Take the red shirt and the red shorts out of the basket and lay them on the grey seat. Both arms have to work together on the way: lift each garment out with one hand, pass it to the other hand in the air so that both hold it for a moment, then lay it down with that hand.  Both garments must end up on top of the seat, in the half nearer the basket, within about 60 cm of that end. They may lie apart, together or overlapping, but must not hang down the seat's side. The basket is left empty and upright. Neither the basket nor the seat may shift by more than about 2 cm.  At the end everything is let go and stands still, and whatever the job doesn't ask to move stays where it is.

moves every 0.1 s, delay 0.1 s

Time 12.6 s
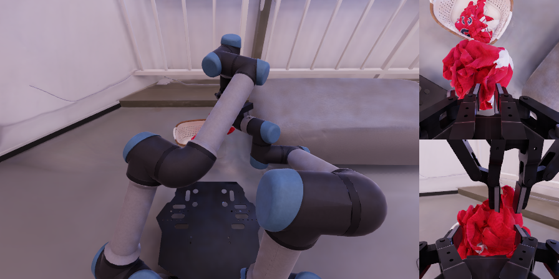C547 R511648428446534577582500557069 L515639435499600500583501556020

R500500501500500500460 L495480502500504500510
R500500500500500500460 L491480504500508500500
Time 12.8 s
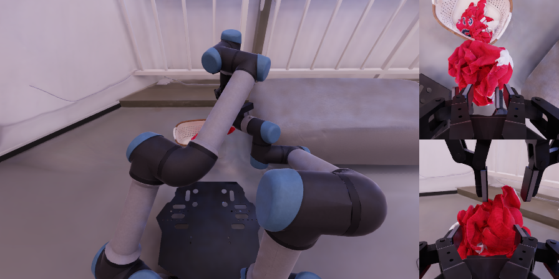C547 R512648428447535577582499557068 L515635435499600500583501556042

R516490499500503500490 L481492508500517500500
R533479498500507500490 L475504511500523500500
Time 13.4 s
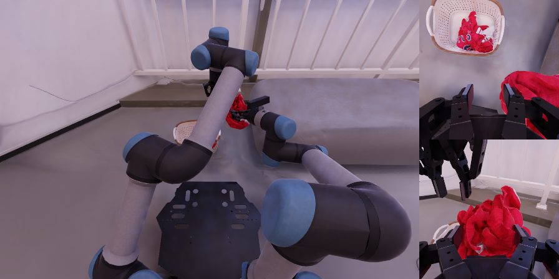C547 R531637428458535584589500545068 L502635440499600500598501519042

R572470519501514500490 L468509512500528500500
R572474524501515500490 L468509511500528500500
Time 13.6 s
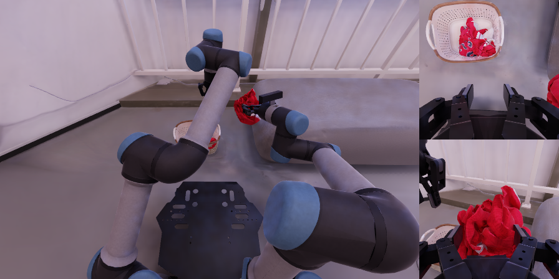C547 R544631430466535587593500537068 L497637442499600500600501502042

R571480532500515500490 L470510512500527499500
R570486536500514501490 L471514512500527499500
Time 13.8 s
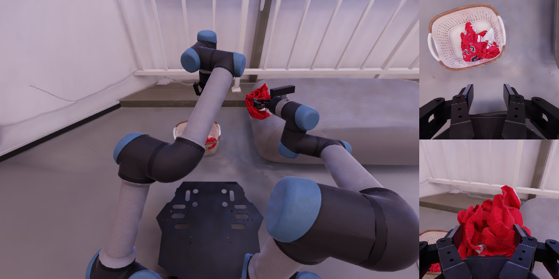C547 R558626434474535590596499527068 L491639444499600500599501484042

R569491540500513501490 L476519512500527499500
R569493541500513500490 L479525512500528500500
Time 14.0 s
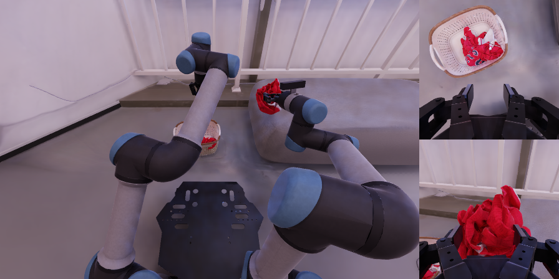C547 R571624441482535592598500519068 L486642447500600499594500467042

R570495539500513500490 L486532512501527500500
R572497537500513500490 L489536512501527500500
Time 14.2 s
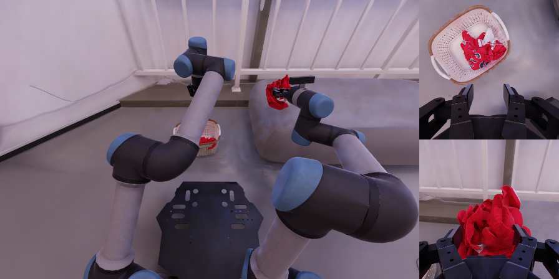C547 R584623448490535593599500511068 L483647449500600499587500451042

R574499533500512500490 L492541512501527500500
R574500531499511500490 L492541512500528500500
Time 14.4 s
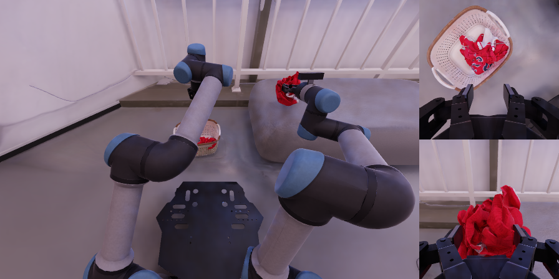C547 R597622454498534594600500502067 L481655451500600500577500437042

R575502527499509500490 L493544512500528500500
R576504525499509501490 L494545512500527500500
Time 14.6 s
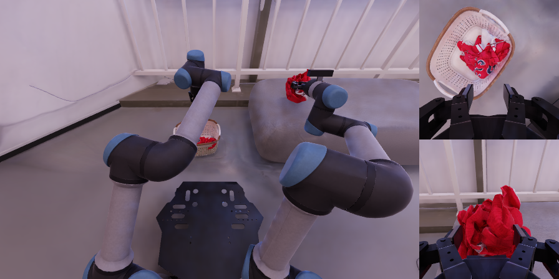C547 R611622459504535594600500496067 L480662453500600500565500424042

R578506522499508500490 L494546513500527500500
R578506521499508500490 L494547513500527500500
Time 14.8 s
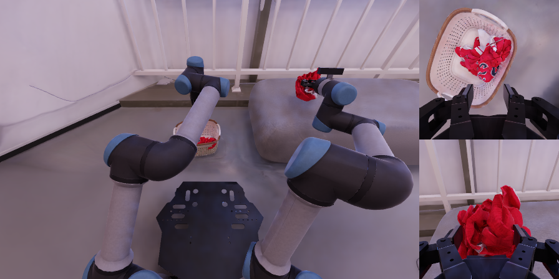C547 R625623464509535593600500490067 L479670456500600500550500414042

R578506520499508500490 L494544512500525500500
R577506520499508501490 L495541510500523500500
